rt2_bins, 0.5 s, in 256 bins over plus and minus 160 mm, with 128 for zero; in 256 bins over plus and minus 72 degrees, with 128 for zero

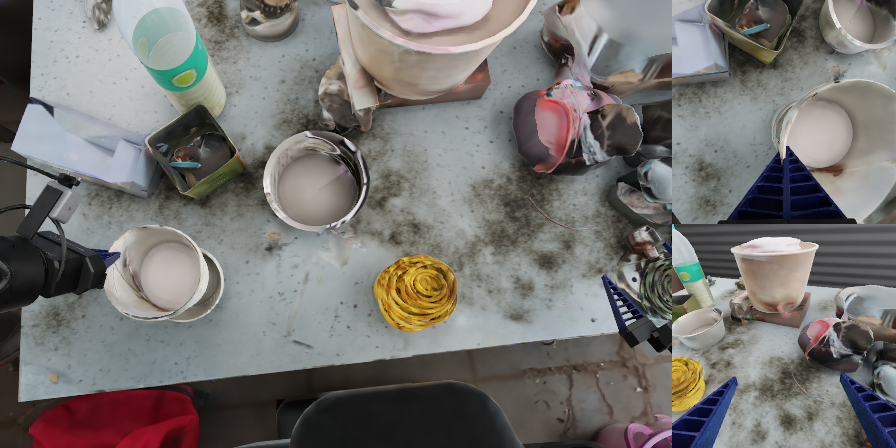R 239 -428 243, 90 34 -29, 36 -93 0, 103. L 340 332 201, 28 -34 -90, -49 -85 17, 2. Camera 193 10 914, 22 -2 -98, -10 -99 0

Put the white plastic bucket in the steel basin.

0 128 128 128 128 128 128 0 133 127 130 125 127 133 255
